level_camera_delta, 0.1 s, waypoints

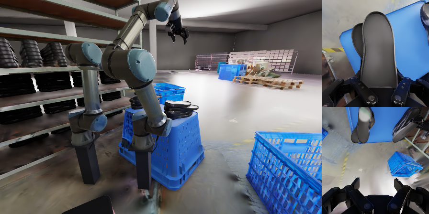R 134 -132 1029, 30 72 63, -77 -20 60, 88. L -198 302 1279, 25 97 -1, 36 -10 -93, 84. Camera 920, 0 32 95, 100 1 0

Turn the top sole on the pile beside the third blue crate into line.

R500500500500500500500 L533495443506465503466
